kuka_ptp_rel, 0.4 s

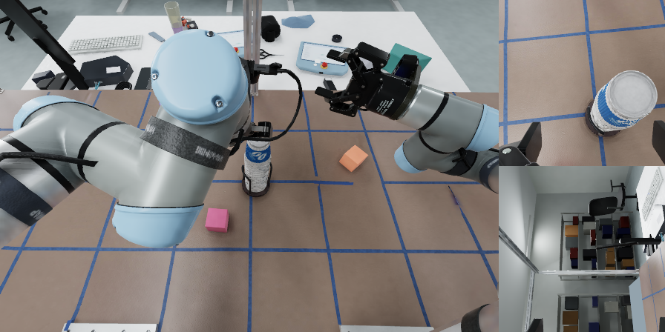R joints 72 -70 108 -223 -12 94, 607 -150 426, 49 87 0, -1 0 -100, 87. L joints -117 -90 -100 -51 101 -19, 501 30 345, 49 -5 -87, -10 -99 0, 88. Camera 201 0 734, 49 0 -87, 1 -100 0

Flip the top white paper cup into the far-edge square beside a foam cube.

L: PTP_REL {A1 -1.04, A2 -1.53, A3 1.07, A4 0.04, A5 0.90, A6 -1.77}
